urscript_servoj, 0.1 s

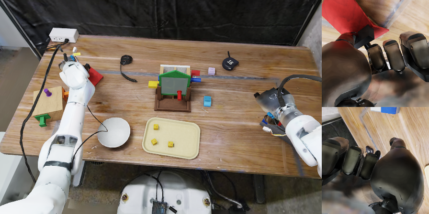R joints -106 -68 40 -148 -55 -12 42, 438 -325 239, 28 -22 -93, -96 -15 -26, 35, tips 3 -135 244, 3 -179 244, 13 -139 144, 30 -147 140, 45 -146 122. L joints 23 15 8 -60 61 39 -24, 738 423 63, 31 -15 -94, 43 90 0, 14, tips -36 147 235, -37 170 235, -17 145 149, 0 151 138, 18 158 128. Camera 38 19 900, 52 2 -86, 4 -100 0
servoj([-1.8454, -1.1942, 0.6907, -2.5837, -0.9576, -0.2029, 0.7343]) # right
rq_move(162) # right
set_thumb([0.003, -0.135, 0.244]) # right
set_index([0.003, -0.179, 0.244]) # right
set_middle([0.013, -0.139, 0.144]) # right
set_ring([0.030, -0.147, 0.140]) # right
set_little([0.045, -0.146, 0.122]) # right
servoj([0.4093, 0.2704, 0.1333, -1.0543, 1.0600, 0.6773, -0.4152]) # left
rq_move(218) # left
set_thumb([-0.036, 0.147, 0.235]) # left
set_index([-0.037, 0.170, 0.235]) # left
set_middle([-0.017, 0.145, 0.149]) # left
set_ring([0.000, 0.151, 0.138]) # left
set_little([0.018, 0.158, 0.128]) # left

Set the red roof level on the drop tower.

rq_move(158) # right
set_index([0.003, -0.178, 0.244]) # right
servoj([0.4197, 0.2948, 0.1454, -1.1458, 1.0859, 0.7123, -0.5058]) # left
rq_move(255) # left
